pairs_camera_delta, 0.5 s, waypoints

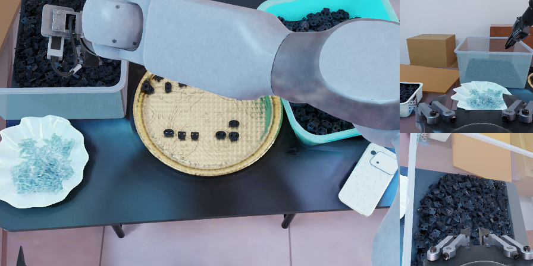R -222 -165 929, -40 -8 91, 4 -100 -6, 14. L -318 183 766, -12 -76 64, 99 -13 4, 90. Camera 915, 0 -43 -90

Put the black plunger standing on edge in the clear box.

R: position x=-27 y=+7 z=+104 rotation rx=+0.2 ry=+0.5 rz=+0.5 grip=+14
